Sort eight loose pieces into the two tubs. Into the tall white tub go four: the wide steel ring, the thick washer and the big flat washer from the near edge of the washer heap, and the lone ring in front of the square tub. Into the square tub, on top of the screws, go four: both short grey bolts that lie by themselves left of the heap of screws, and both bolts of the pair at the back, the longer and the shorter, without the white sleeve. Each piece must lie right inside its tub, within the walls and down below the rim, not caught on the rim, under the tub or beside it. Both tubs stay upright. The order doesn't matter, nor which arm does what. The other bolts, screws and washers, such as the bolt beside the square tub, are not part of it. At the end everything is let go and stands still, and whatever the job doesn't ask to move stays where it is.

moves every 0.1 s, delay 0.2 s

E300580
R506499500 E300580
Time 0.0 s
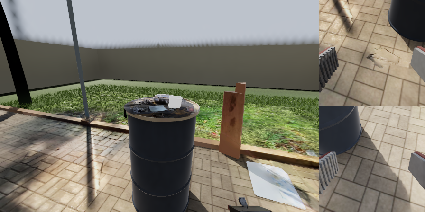C518 R601683383501568573600498500070e605643258 L399695369498567575600503500070e397646242 E496519

R506499501 E347532
R504499501 E418504
R502499501 E479501
hold
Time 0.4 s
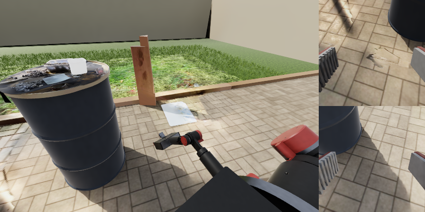C533 R500677412458568560581498559070e576638313 L344690283455567559581503559070e417641179 E464533

hold
R503501501e502500501
R512505503498501499500e507499503
R524510507496503498500e513498506
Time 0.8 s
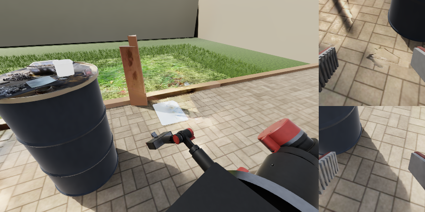C533 R488677412454568557577498564070e572638319 L342690272451567556577503564070e421641173 E460533

R537514510494505498500e521497509
R549516511493506498500e529495511
R560517513492508497500e535492513
R570515515491509496500e539489515
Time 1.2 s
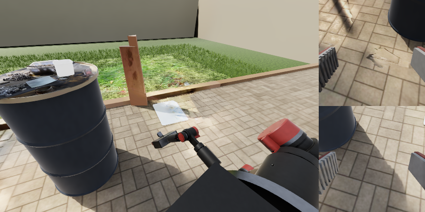C533 R500682415458572555580500560070e578637322 L342690272451567556577503564070e421641173 E460533

R578510516490510496500e543485516
R584504515489512497500e547479516
R589496513489512497500e550474515
R592487512490513497500e552467515
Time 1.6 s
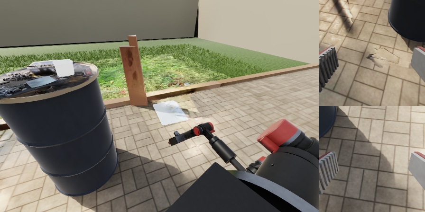C533 R531688421470582548588505548070e596631328 L342690272451567556577503564070e421641173 E460533

R593476511490514497500e553460514
R592465509491514497500e551454513
R586453507492515498500e548448511
R579442505493514499500e544441509
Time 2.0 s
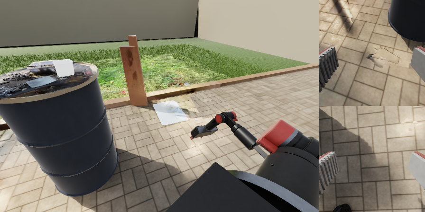C533 R571681425482590539596507528070e618616334 L342690272450567556577503564070e421641173 E460533

R571432503494513499500e539435508
R560424500494512499500e532431506
R547416497496511499500e525428504
R534411494497510500500e518426501
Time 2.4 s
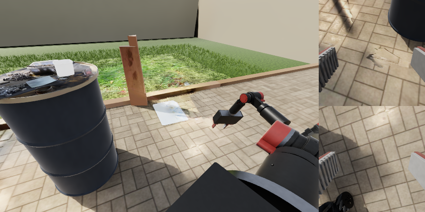C533 R603655426490594531599509505070e636590337 L342690272450567556577503564070e421641173 E460533

R522408492497508500500e510424501
R509408489498506499500e502424499
R497408485498505499500e495427497
R487413482498504499500e487430496
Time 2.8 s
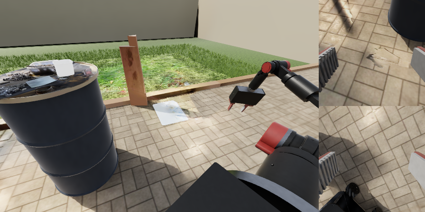C533 R617616423494596527599509490070e643559338 L342690272450567556577503564070e421641173 E460533

R478419480498502499500e482434494
R471425477498500499500e477440493
R466432475498499498500e474446492
R464441474498499497500e472452492
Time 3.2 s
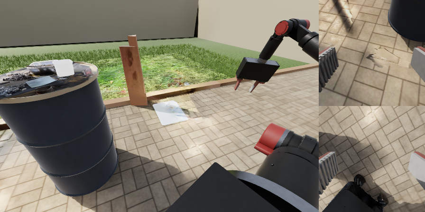C533 R610580415496597524599508485070e638530336 L342690272450567556577503564070e421641173 E460533

R463450473498498497500e471458492
R464457474498497497500e472464492
R467466476498498498500e474470493
R471473479498498498500e477476493
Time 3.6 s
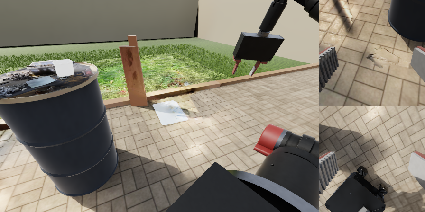C533 R594555404499598521599504487070e626510333 L342690272450567556577503564070e421641173 E460533

R477480482498498498500e481482495
R484487487e487488496
R491493493499499499500e492493498
R497497497e496497500
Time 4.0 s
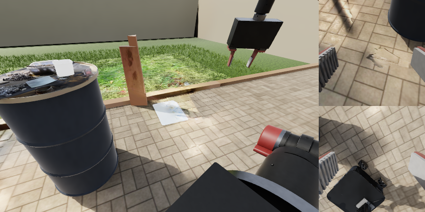C533 R582544396501598518599501490070e617500330 L342690272450567556577503564070e421641173 E460533

hold
hold
hold
hold
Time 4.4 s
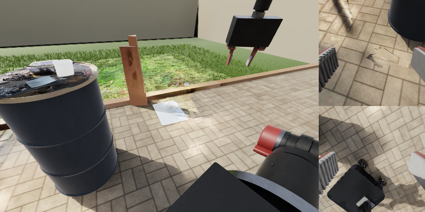C533 R581543394501599517599501490070e614498330 L342690272450567556577503564070e421641173 E460533

R498478506501500500500
R497457512502500499500
R497452513502500499500
R497451513502500500500
R496451513502501500500
R495452513
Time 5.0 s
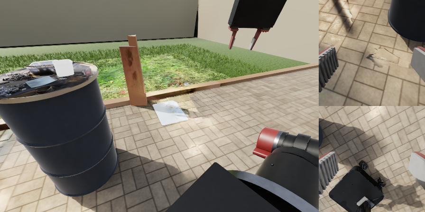C533 R581525399501598520600501491070e601493334 L342690272450567556577503564070e421640173 E460533

R495456511505501499500
R495471508502501499500 L500497501
R497471507503500499500e489479507 L500500500
R499476507499500500500 L501503500
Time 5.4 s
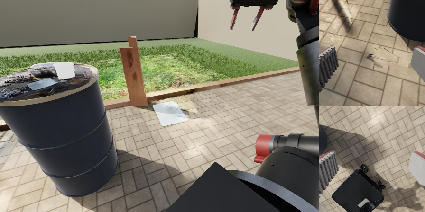C534 R580509403502597525600501491070e580492344 L343692271451567556577503564070e423638173 E460533

R498471506503500500500 L501505500
R499477506501500500500 L501508500
R500489503496500500500 L501509500
R500477506501500500500 L502509500
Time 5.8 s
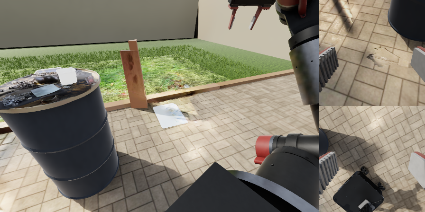C534 R579510405503596527599500489070e576495345 L340702274452567556578504563070e420640176 E460533

R499476506500500500500 L502509500
R498471506503500500500 L502510500
R499476506501500500500 L502510500
R500489503496500500500 L503510500
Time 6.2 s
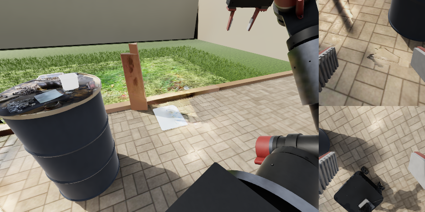C533 R580510409503596528600500490070e578494348 L343710273451567556577504564070e425638180 E460533

R498477506501500500500 L504510501
R499477506500501500500 L504510501
R500490502 L505509502
R500497501 L506509502
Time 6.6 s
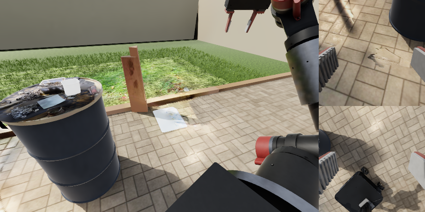C534 R576513410503596528599500490070e574497347 L339721271450567555577504564070e422640184 E460533

L506512501e501501506
L504512500e500503505
L504509501e502503504
L502505501e502504502
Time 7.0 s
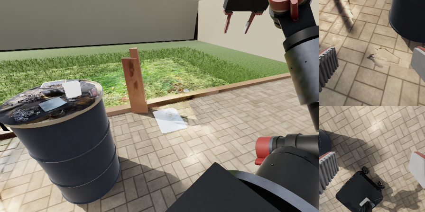C534 R579513410503596527600500490070e577496347 L343724270450567555576503564070e426638187 E460533

L501503501e502504500
Le502504499
Le503504499
Le503504498
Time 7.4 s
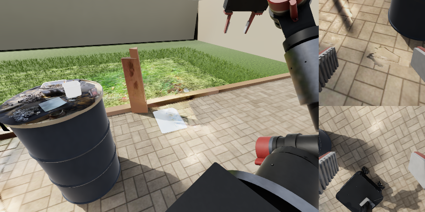C534 R579513410503596527600500490070e577496347 L343726270451567556577504564070e425638188 E460533

Le503504498
Le503504498
B505501504
B510501509
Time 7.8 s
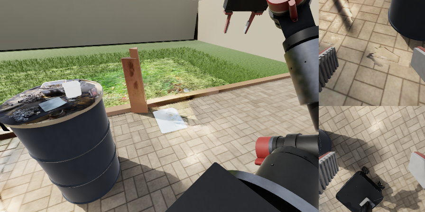C534 R579513410503596527600500490070e577496348 L343726270451567555577503564070e425638188 E460533

B515502513
B518503515
B519503516
B518503516
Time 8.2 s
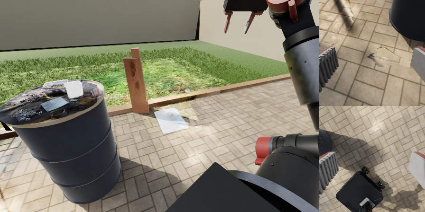C534 R575516411503596527600500491070e575499349 L341729269450567555576503565070e424641188 E460533

B518503516
B518503516
B518503516
B518503516
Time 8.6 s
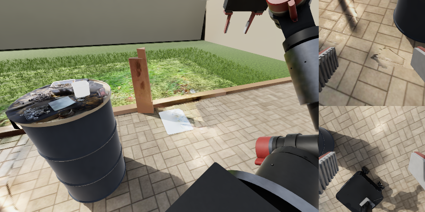C533 R576513412503596527600500490070e575496349 L341726271451567555577503564070e423638189 E460533

B518503516
B519503516
B519503517
B519503517
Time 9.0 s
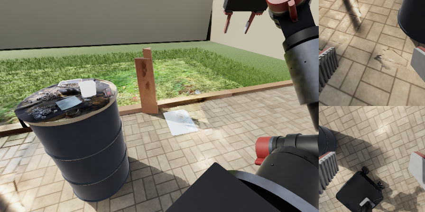C534 R575515411502596527600500491070e575498348 L341728268450567555576503565070e424640187 E460533

B519503517
B518503517
B518503516
B518503516
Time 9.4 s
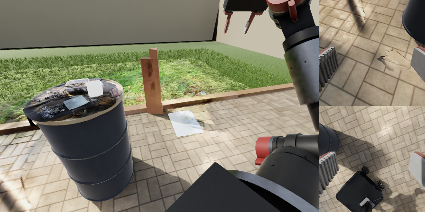C534 R575514412503596527600500490070e574497350 L340727272451567556577503564070e422639190 E460533

B518503516
B518503516
B519503516
B519503517
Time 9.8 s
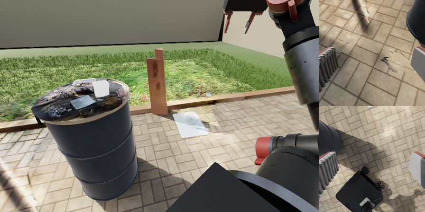C534 R575514412503596527600500491070e574497349 L341728270450567555576503564070e423639189 E460533

B519503517
B519503517
B518503517
B518503516
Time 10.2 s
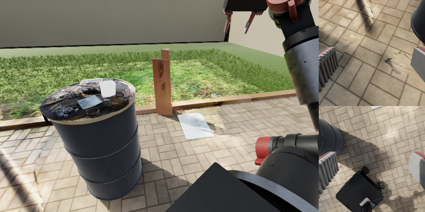C533 R579513412503596527599500490070e578496349 L343726273451567556577503564070e425638190 E460533

B518503516
B518503516
B518503516
B519503516
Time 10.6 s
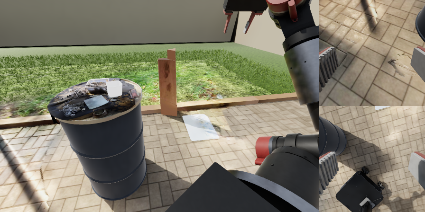C534 R578515411503596527600500490070e577497349 L343728271451567556577503564070e425639189 E460533

B519503517
B519502517
B519502517
B518502516
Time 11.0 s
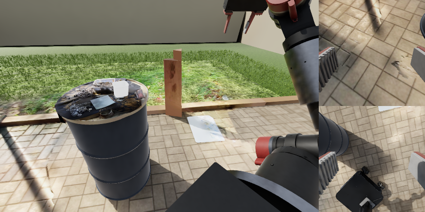C534 R576514410503596527599500489070e575497348 L340727272451567556577503563070e421639190 E460533

B518503516
B518503516
B518503516
B519503517
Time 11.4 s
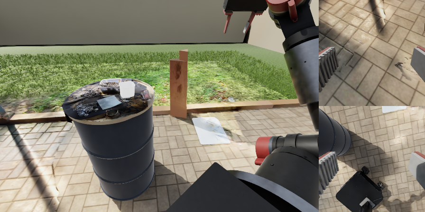C533 R577512411503596527599500490070e576495349 L341725273451567556577503564070e423637190 E460533

B519503517
B519503517
B519503516
B519503516
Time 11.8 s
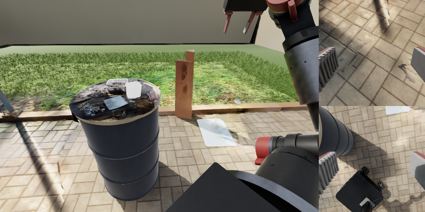C534 R574517411503596527600500491070e574500349 L340730270450567555576503564070e422642188 E460533

B518503516
B518503517
B518503517
B519503517
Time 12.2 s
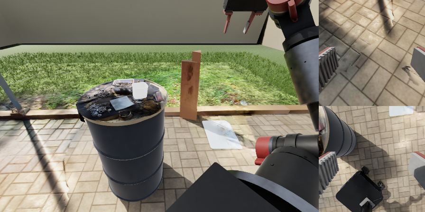C533 R577513411503596527599500490070e576496349 L342726272451567556577503564070e424638190 E460533

B519503516
B519503516
B519502516
B518502516
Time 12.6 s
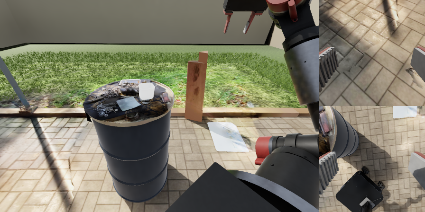C534 R576514410503596527599500490070e575497348 L340727271451567556577503564070e422639189 E460533

B518502517
B518503517
B519503517
B519503516
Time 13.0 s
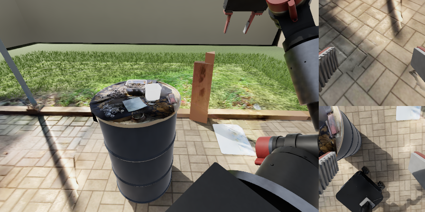C533 R574515412502596527600500491070e574497350 L341728268450567555576503565070e424639188 E460533

B519503516
B519503516
B519503516
B519503517
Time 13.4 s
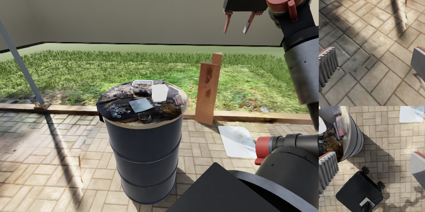C534 R578519409503596527599500490070e577501347 L343732270451567556577503564070e424643188 E460533

B519502517
B518502517
B518502516
B518503516
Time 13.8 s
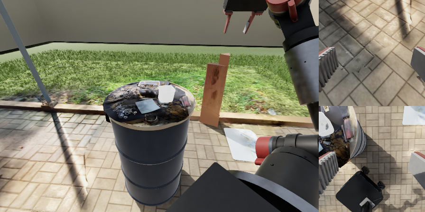C533 R576515411503596527600500491070e576497348 L342728268450567555576503565070e425639187 E460533

B519503516
B519503516
B519503517
B519502517
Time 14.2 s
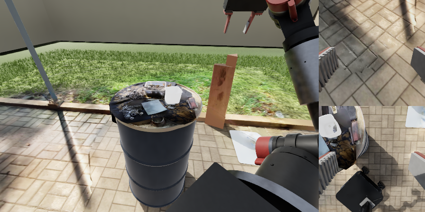C533 R576514410503596527599500490070e575496348 L341727271451567556577503564070e422638188 E460533

B519502517
B519502516
B518503516
B518503516
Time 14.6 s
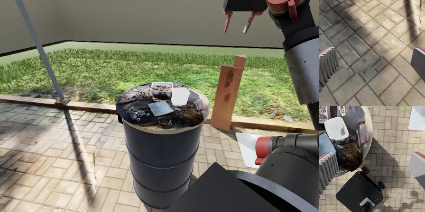C533 R576512412503596527600500491070e576495350 L342725271450567555576503564070e424637189 E460533

B518503516
B519503516
B519502516
B519502516
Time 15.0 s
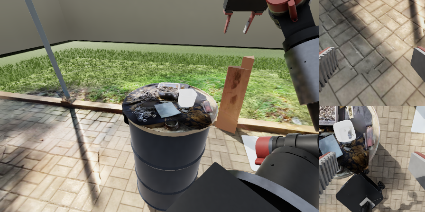C534 R575511413503596527600500490070e574494351 L340725272451567555577503564070e422636191 E460533

B519502516
B519503517
B519503517
B519503517
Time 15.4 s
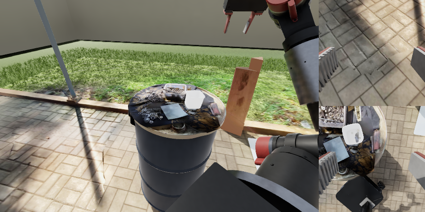C535 R575518411503596527600500491070e574501349 L340731270450567555576503564070e423643188 E460533

B518503516
B518502516
B518502516
B519502516
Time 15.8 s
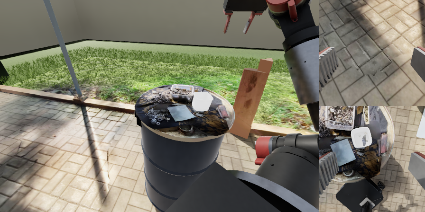C534 R576516410503596527599500490070e575498348 L340729272451567556577503564070e422640189 E460533

B519503517
B519503517
B519503517
B519502516
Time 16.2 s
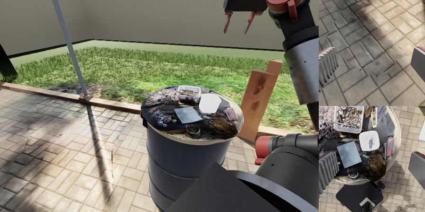C534 R576516412503596527600500491070e575498350 L341729271450567555576503564070e424640190 E460533

B519502516
B519502516
B519502517
B519503517
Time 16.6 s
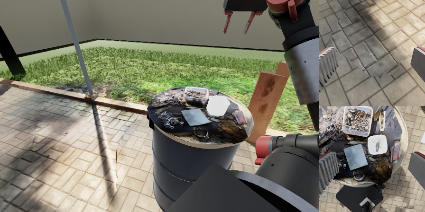C534 R577515411503596527599500490070e576497349 L341728272451567556577503564070e423640190 E460533

B519503516
B519503516
B518502516
B518502516
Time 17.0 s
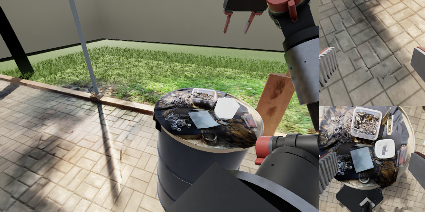C533 R576514411503596527599500489070e574497348 L339727272451567556577503563070e421639190 E460533

B518502517
B519502517
B519502517
B519502517
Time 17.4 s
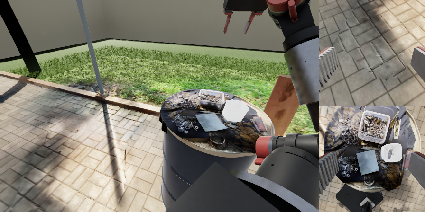C534 R574516410503596527599500490070e573499348 L339729270451567556577503564070e421641188 E460533

B519503516
B514502511
B509501507
hold
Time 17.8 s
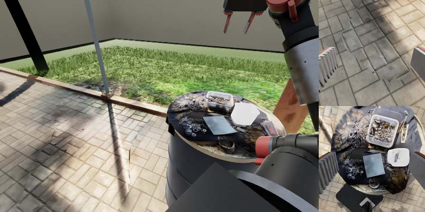C534 R581511412503596527600500490070e580494349 L345724272451567556577503564070e427636190 E460533

hold
hold
hold
R500500501e501499500
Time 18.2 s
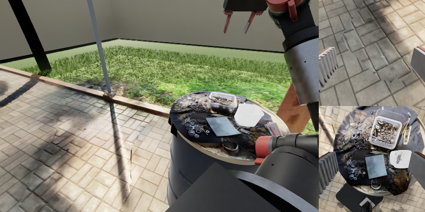C534 R576515409503596527599500489070e574498347 L339728272452567556578503563070e420640189 E460533

R501503503499501499500e502500500
R502508505499502499500e503500500
R502513507498503498500e506500500
R502517509497504498500e509499498
R502521511497504498500e511498497
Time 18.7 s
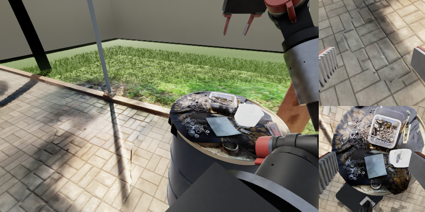C534 R577518410505597525599498486070e575498347 L339728272452567556578503563070e420640189 E460533

R502524511498504497500e511500498
R501529511497504497500e511502499
R500532510497504497500e510504502
R498536508497504497500e513503500
